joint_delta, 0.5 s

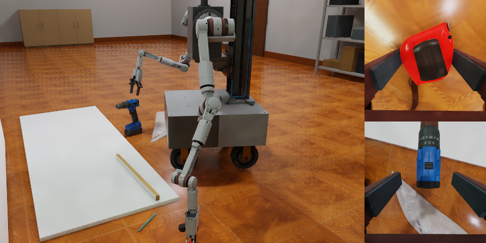R joints 110 -58 -88 -89 41 98 -36, 503 -466 319, 21 16 -97, 59 -81 -1, 78. L joints -89 -54 79 -26 -53 47 72, 218 871 18, 0 0 -100, -29 -96 0, 72. Torso joints 129. Base. Camera 352 1911 960, -8 -94 -34, -100 9 0

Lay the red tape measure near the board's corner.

L590499454336535570415459 B500500500
